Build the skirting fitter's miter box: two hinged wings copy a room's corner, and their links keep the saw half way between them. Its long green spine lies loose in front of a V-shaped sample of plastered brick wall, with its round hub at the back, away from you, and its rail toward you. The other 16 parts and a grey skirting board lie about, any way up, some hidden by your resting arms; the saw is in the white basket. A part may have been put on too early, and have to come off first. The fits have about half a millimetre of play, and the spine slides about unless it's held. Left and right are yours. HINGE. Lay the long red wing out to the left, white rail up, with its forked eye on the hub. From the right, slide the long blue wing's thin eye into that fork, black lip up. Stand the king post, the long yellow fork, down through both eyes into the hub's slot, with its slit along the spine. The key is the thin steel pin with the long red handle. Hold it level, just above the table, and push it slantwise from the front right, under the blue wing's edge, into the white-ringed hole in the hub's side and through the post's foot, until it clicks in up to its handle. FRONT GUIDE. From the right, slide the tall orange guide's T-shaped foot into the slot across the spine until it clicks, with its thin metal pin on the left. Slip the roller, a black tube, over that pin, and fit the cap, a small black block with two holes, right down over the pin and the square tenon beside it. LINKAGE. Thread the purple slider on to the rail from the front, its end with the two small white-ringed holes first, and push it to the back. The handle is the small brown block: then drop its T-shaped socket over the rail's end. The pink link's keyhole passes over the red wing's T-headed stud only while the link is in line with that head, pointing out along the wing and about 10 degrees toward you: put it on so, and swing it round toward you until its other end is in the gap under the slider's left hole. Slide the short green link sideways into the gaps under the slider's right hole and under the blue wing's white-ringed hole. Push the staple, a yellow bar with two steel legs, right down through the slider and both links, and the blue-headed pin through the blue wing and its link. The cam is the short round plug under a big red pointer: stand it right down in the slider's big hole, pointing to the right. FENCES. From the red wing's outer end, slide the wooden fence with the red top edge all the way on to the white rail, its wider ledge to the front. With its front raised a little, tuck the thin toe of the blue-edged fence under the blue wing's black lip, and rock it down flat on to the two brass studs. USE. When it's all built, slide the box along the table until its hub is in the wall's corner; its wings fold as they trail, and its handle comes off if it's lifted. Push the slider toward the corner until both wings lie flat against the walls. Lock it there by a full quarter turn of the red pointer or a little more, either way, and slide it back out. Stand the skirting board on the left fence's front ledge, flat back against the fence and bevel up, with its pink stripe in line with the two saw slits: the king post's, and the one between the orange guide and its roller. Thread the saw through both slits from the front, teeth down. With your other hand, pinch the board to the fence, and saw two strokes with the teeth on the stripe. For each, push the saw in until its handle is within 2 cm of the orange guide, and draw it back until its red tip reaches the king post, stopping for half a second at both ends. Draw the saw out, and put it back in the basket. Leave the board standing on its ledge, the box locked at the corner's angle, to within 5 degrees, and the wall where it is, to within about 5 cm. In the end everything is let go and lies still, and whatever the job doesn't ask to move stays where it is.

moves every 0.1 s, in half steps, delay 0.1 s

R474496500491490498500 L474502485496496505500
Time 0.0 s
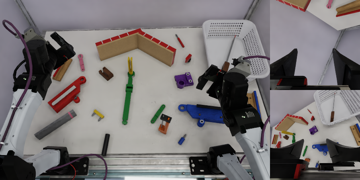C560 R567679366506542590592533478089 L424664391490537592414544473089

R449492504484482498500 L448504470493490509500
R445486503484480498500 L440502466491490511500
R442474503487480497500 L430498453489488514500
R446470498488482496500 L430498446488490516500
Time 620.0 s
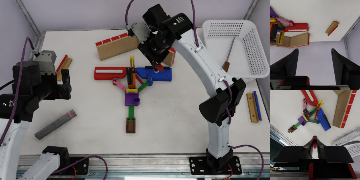C560 R511674381467590528554494584014 L426669355506564576400500507084

R437524457499450514490
R441528465502456517490
R440532474504460521490
R435548473503458520490
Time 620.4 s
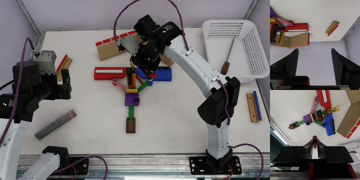C560 R504682376464592516535497594014 L426669355506564576400500507084

R430552469503458520490
R430554469503460522490
R434556467503462522490
R442552468503464522490
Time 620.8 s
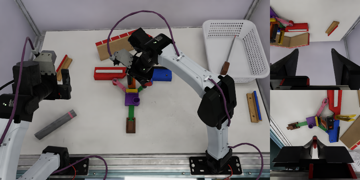C560 R499695372461592509520499598014 L426669355506564576400500507084

R448540470503468522490
R451526472504472524490
R457510477503478522490
R463506479501482521490
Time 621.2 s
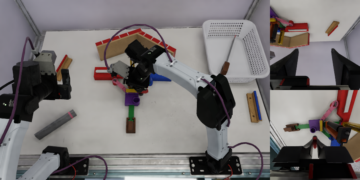C560 R496705370460591505510499600014 L426669355506564576400500507084

R469502481501486521490
R473506479499488517490
R477506477498490516490
R476500479499490517490
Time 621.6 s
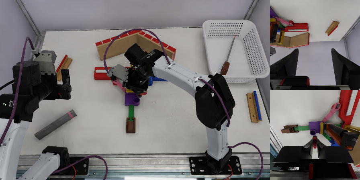C560 R494709370458591504506498600014 L426669355506564576400500507084

R476498479498490516490
R477498477498490516490
R476496479498490516490
R477498477496490515490
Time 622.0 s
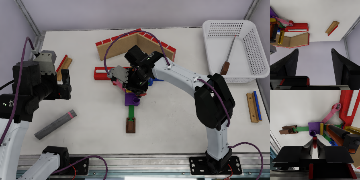C560 R494711370457590505506497600014 L426669355506564576400500507084

R478498476496490515490
R478496476496490515490
R480496474495490514490
R480492474495490514490
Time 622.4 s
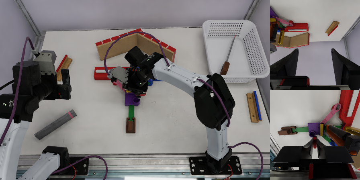C560 R493712370457590506506497600014 L426669355506564576400500507084

R480490474495492514490
R480490474495492514490
R480490474495492514490
R483488477496492512490
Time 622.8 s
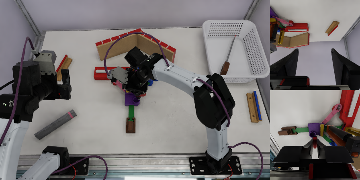C560 R493713370456590505505497600014 L426669355506564576400500507084

R486486482497494510490
R491486488498496509490
R497488498
R500492503
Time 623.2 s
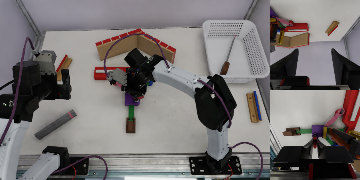C560 R491712367452588501502500600014 L426669355506564576400500507084

R502500504
R504504505
R505504504
R505504504
R505504504
R503504502
R503504502
R502504501
R502504501
R502504501
R504498505
R507494508
R505494506
R505494506
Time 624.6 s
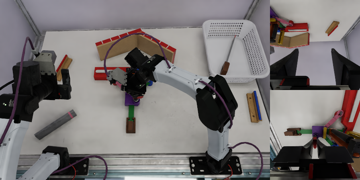C560 R490711367450587501501499600014 L426669355506564576400500507084

R504496505
R504498505
R504500505
R502502504
R502504504
R502506504
R502506504
R502506504
R502506504
R502506504
R500506503
R500506503
R499506502
R500506500
R500504500
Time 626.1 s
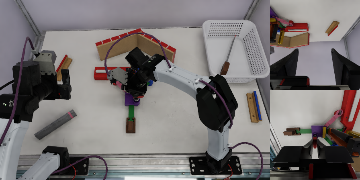C560 R491711367450587502501499600014 L426669355506564576400500507084

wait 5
R499502502
R498506503
R498510503
R498510503
R498510503
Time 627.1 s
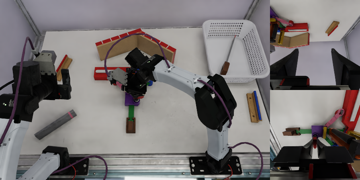C560 R491712367451587501501500600014 L426669355506564576400500507084

R498510503
R499514502
R500518500
R501522498
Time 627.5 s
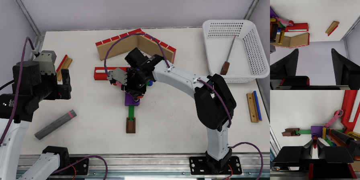C560 R490712368451587501501499600014 L426669355506564576400500507084

R502524497
R502524497
R504524495
R502524497
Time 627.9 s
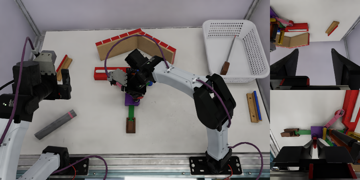C560 R490714368451587502501499600014 L426669355506564576400500507084

R502524497
R502520497
R502516497
R501514498
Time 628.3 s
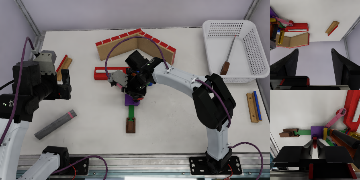C560 R491716367451587501501499600014 L426669355506564576400500507084

R501512498
R501510498
R501508498
R501506498
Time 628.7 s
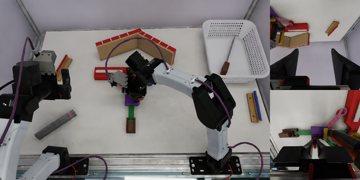C560 R491717367451587502501499600014 L426669355506564576400500507084

hold
hold
hold
hold
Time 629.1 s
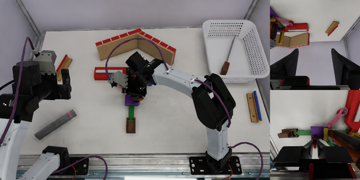C560 R491718367451587502502499600014 L426669355506564576400500507084

hold
R498500499
R498504499
R501508498498500499490
R503514500498500496490
R504516498
R504514498
R504508498
R504506498
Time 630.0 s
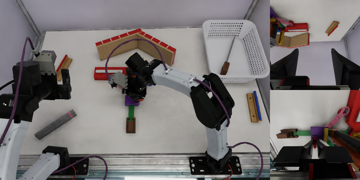C560 R491719368451587501502500600014 L426669355506564576400500507084

R504506498
R504506498
R504506498
R504506498
R504506498
R506506499
R504506498
R504506498
R504506498
R504506498
R504506498498500499524
R504506498498500499524
R504504498498500499522
R494494501
R492488504
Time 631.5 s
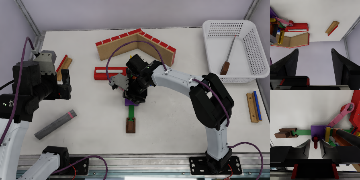C560 R492721367453588501502500600036 L426669355506564576400500507084

R493488502
R492488504
R493478502 L496502528495504504460
R493468502 L493502558491506505460
R494470501 L493500558491506505466
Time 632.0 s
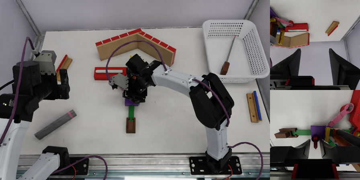C560 R492721367453588501502500600036 L426670356506565576400500507059

R498462499 L491502574491508505493
R501458496 L491500577495510506500
R501450496 L486486583501510506500
R494440495503500502500 L485494592501512506500
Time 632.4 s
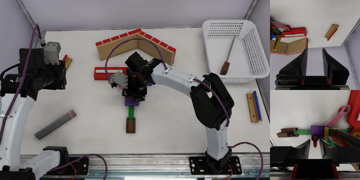C560 R492718367453588501502500600036 L424674366505573568400498509039

R488436493506500502500 L483506593496512505500
R485432491508500503500 L481510589496512505500
R461446482518504506540 L480514588498512503500
R439460471528506509540 L477516586499512502500
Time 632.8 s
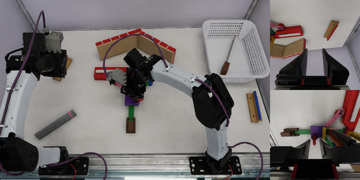C560 R490714368453588501502499600036 L421677378505577563401496512039

R424468467534510511540 L476518583499512502500
R416470465538512519514 L475524582499512502500
R415470472539518525509 L475530582499514502500
R420466479538522529500 L474532576500514500500
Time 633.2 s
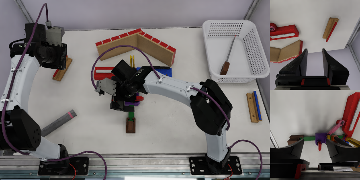C560 R481713361452587510500489599088 L417683389506581559401496516039

R420456476536522535500 L471534574500512500500
R418448472535524540500 L469538572500512500500
R423442468533524543500 L472538569500512500500
R426436468529524548500 L470544568500512500500
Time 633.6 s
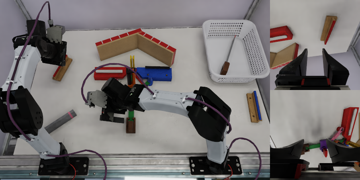C560 R469715352446580525506474596088 L412693400508584554402496520039

R432434470526526551500 L468548564500512497500
R438432475524526551500 L468548561500512497500
R442426478522528553500 L468552558500512497500
R445422480521530554500 L467554556500512497500
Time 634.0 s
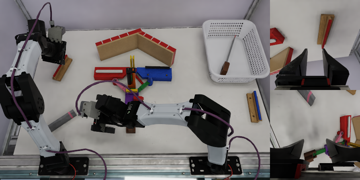C560 R460714345437569537516466593088 L407703408510586550403498524039

R453424486518528552500 L473546548500510497500
R457422497518534555500 L473548545501510496500
R458424505518538559500 L473548542501510496500
R464430527519544560500 L480532533504508495500
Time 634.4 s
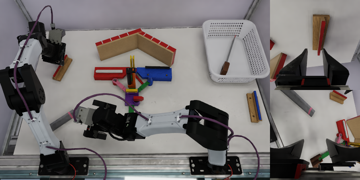C560 R453710341431554548531462587088 L402713414512588546404499527039

R469442544519548557500 L488514521505506496500
R480462575519554547500 L497496513505506496500
R492476595518556539500 L503488512507506498500
R498474582514546531500 L503488510505504496500
